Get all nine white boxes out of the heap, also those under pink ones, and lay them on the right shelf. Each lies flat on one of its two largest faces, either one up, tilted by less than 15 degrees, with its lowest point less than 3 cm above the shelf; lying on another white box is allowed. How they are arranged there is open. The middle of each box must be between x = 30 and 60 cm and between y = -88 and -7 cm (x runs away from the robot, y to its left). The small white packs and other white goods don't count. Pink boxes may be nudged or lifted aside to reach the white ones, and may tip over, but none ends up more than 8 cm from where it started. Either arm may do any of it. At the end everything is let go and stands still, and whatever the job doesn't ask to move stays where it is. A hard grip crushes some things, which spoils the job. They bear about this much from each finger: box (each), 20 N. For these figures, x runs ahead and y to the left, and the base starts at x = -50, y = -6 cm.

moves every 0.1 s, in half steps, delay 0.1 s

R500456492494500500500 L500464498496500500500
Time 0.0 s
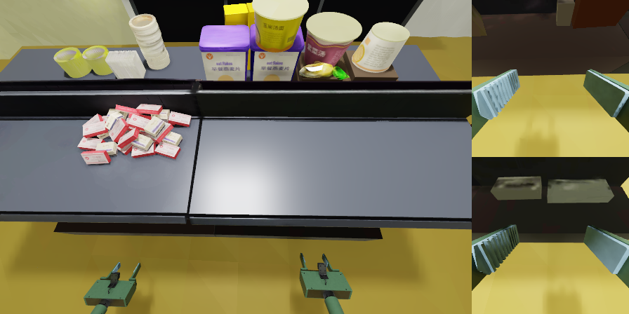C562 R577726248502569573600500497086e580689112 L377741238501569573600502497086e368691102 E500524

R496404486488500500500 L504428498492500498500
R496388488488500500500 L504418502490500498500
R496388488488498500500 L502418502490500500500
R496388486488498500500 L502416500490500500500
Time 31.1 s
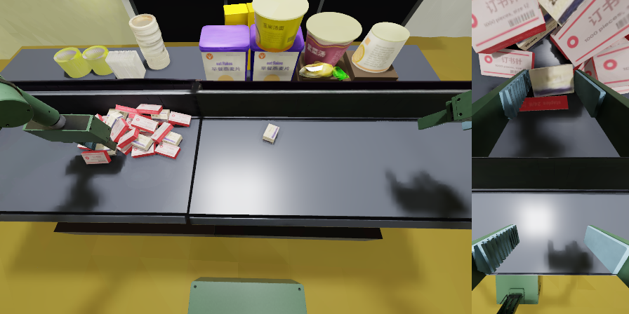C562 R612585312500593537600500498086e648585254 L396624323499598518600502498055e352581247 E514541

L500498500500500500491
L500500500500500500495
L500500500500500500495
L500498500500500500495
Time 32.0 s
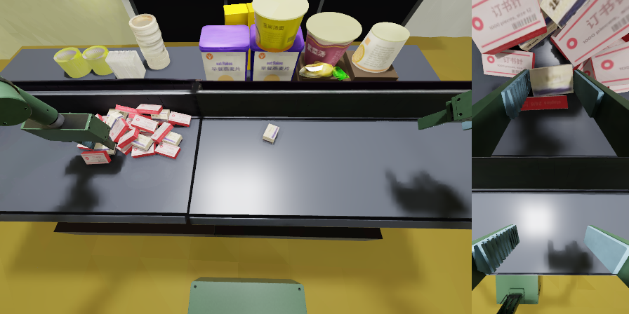C562 R612585312500593537600500498086e648585254 L396623323498598518600502498054e352580247 E514541

L500454500
L502442500
L501432502
L502426500
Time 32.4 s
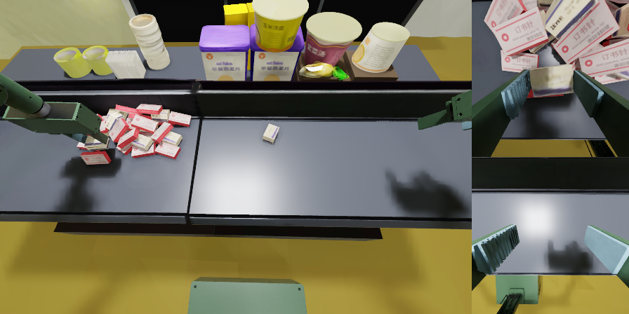C562 R612585312500593537600500498086e648585254 L396612323498598517600502498054e352575250 E514541

L536432494
L571440488
L584444485
L583444487
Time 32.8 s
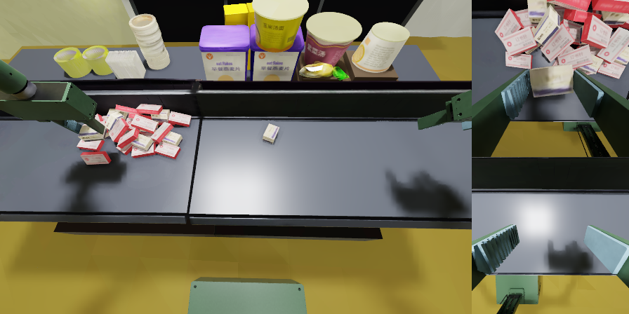C562 R612585312500593537600500498086e647585254 L405599321498598517600502499054e358569256 E514541

L583444487
L586442485
L549466491
L513490499
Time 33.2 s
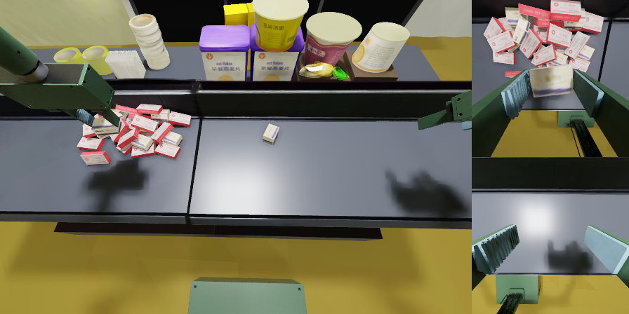C562 R612585312500593537600500498086e648585254 L422588318499598518600501498054e369564264 E514541

hold
hold
hold
L512508501e509506504
L548528507498500500500e538520515
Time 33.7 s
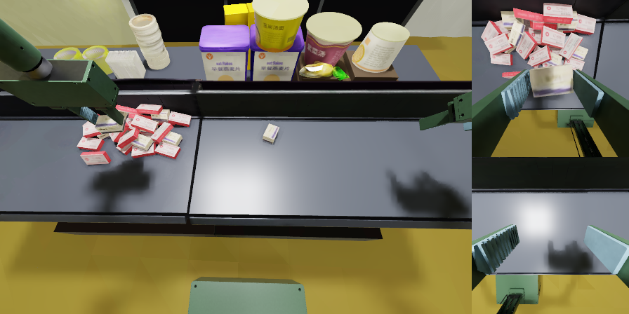C562 R613585311501593537600500497086e648585253 L424587319499598518600501497054e372565266 E514541

L594554511e576540526
L640576508498500500500e613556528
L679588499e642566525
L703588484500500498500e663570513
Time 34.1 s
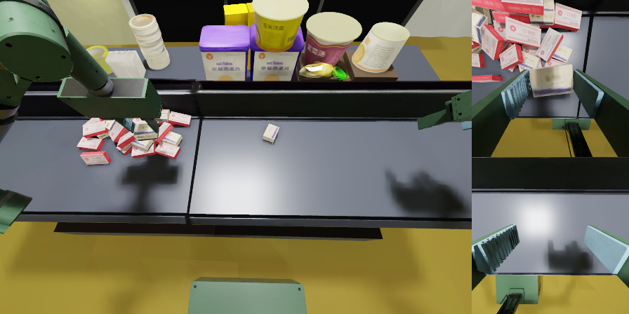C562 R612585312500593537600500498086e647585254 L441598320499599517600502499054e385571269 E514541

L718582463503500497500e676568496
L727568442503504495500e679560480
L720550428506504493500e672548466
L696526424508502492500e654534456
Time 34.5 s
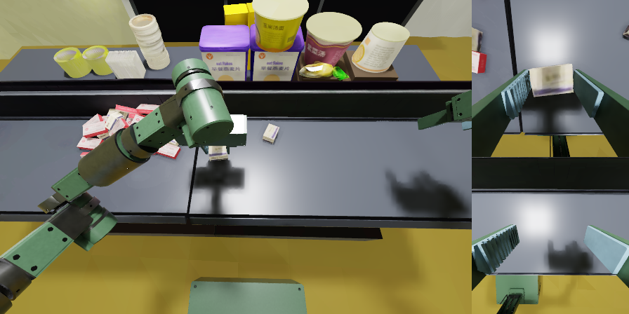C562 R612585312500593537600500498086e648585254 L492616312501598519600499499054e425586268 E514541

L665510427506502491500e628522454
L625500439506502491500e595512461
L573496461503502495500e555504476
L526498485e521500490
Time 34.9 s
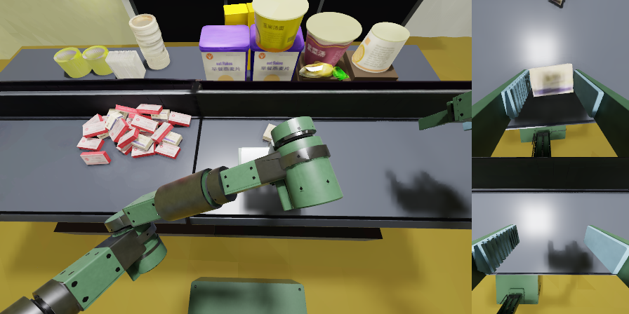C562 R613585311500593537600500497086e648585253 L524619298507597524600493497054e450591261 E514541

L504498499
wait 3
L502504500
L500508500
L500508500
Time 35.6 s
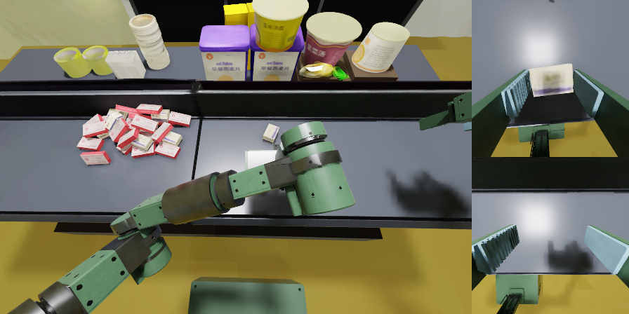C562 R613585311501593537600500497086e648585253 L526619297508597524600493497054e452591260 E514541

L500508500
L500508500
L500508500
L500508500
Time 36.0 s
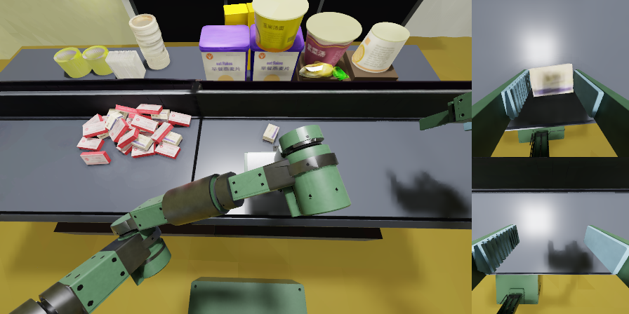C562 R613585311501593537600500497086e648585253 L526621297508597524600493497054e452592259 E514541

L500508500
L502508500
L502508500
L500508500
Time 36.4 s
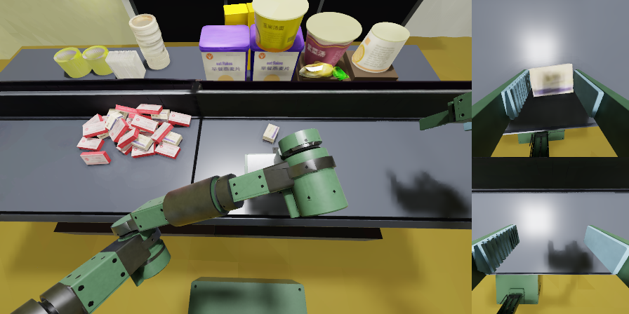C562 R613585311501593537600500497086e648585253 L526623297508597524600493497054e452593259 E514541

L500506500
hold
hold
hold
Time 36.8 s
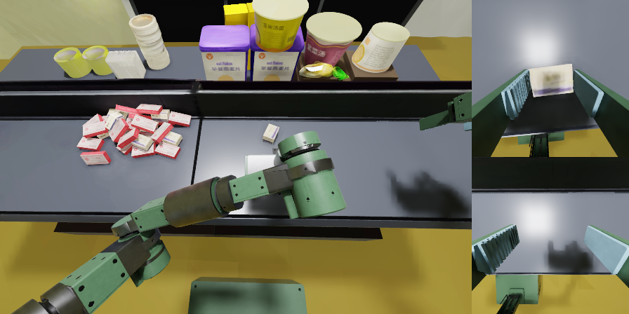C562 R613585311501593537600500497086e648585253 L526624298508597524600493497054e451594259 E514541

hold
L500500500502500500514
L500500500502500500512
hold
hold
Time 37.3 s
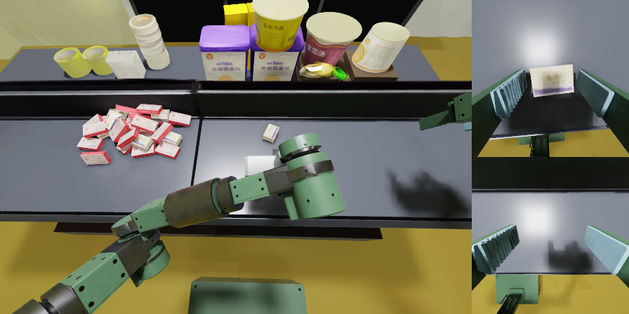C562 R613585311501593537600500497086e648585253 L526624298507597525600493497067e451594259 E514541

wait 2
L497474493
L494448488
L497426493
L500410498
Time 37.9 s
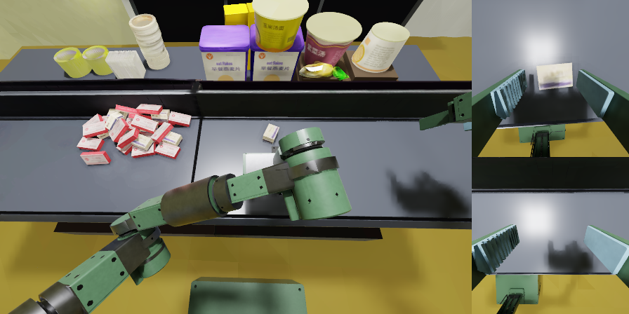C562 R613585311501593537600500497086e648585253 L525620297507597525600494497066e452592259 E514541

L480432506502484500500
L460458513502468500500e483466523
L473482508502482502500e481476518
L493494503
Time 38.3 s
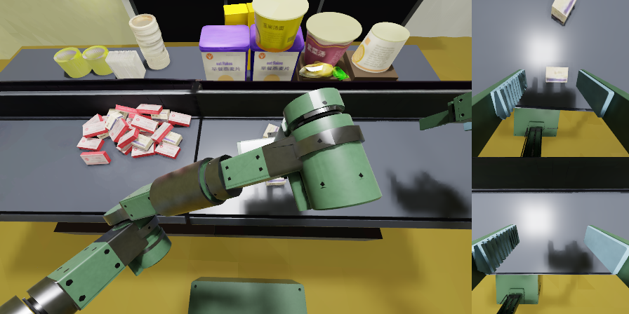C562 R613585311501593537600500497086e648585253 L522605297504596526599493510066e453584263 E514541

hold
hold
hold
L481506510498492500500e485502505
L429520539498474502500e447504519
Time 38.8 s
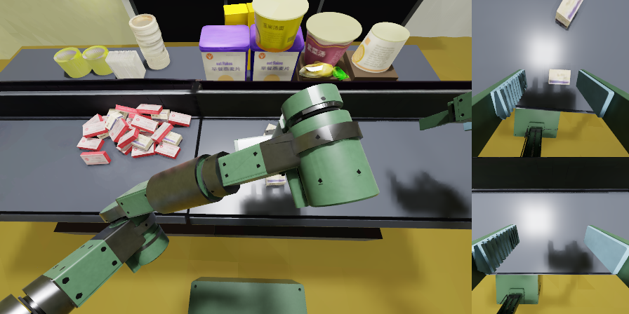C562 R613585311501593537600500497086e648585253 L519605298502596527599494512066e450583265 E514541

L365534570499454506500e398504532
L308538588501436506500e358500537
L264534592502422509500e328492533
L242522581504418509500e319480520
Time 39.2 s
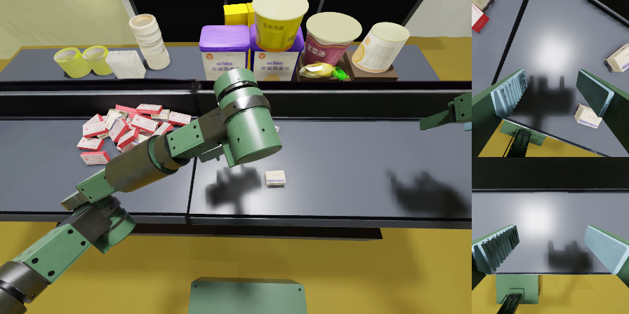C562 R613585311501593537600500497086e648585253 L488612313489596524587497550066e428583270 E514541

L249506558506422508500e323472505
L274494537509430506500e344468491
L319488520507444506500e378470485
L391490508503466503500e427478487
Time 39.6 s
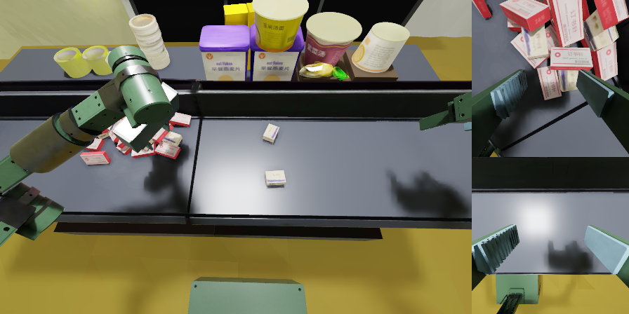C562 R613585311501593537600500497086e648585253 L437613324472594518547497588066e395578271 E514541

L459496501502488500500e471492493
L492500498
hold
hold
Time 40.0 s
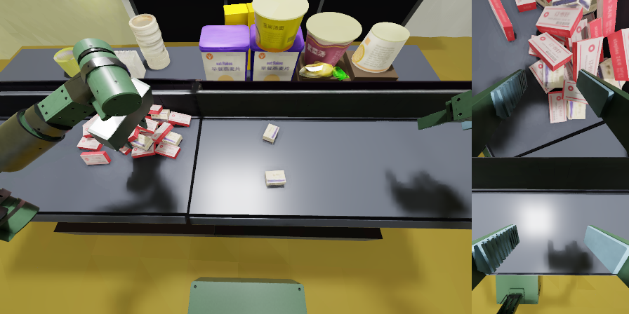C562 R612585312500593537600500498086e647585254 L427612324469594516537496593066e386575269 E514541

hold
L501504502498500501495
L503506503497500503495
L503506503498500501491
L501506502498500501491e515514499
L500506502500500502491e513518497
